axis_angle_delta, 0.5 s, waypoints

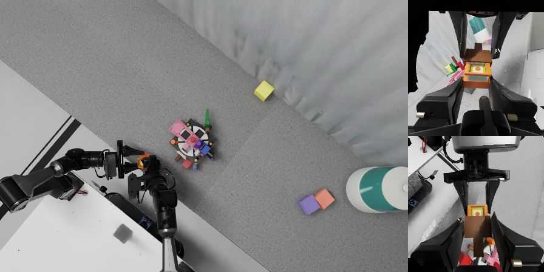R 251 56 149, 14 63 -77, 70 48 53, 46. L 256 94 109, 62 -78 -11, -70 -49 -53, 43. Camera 274 -165 1503, 13 9 -99, 61 -79 1

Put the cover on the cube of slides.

right position: -0.6 1.5 -0.4; rotation: -0.19 -0.91 -0.37 0.5; gripper: 0.0
left position: 0.1 0.1 0.0; rotation: 0.97 0.25 0.01 0.1; gripper: 0.0
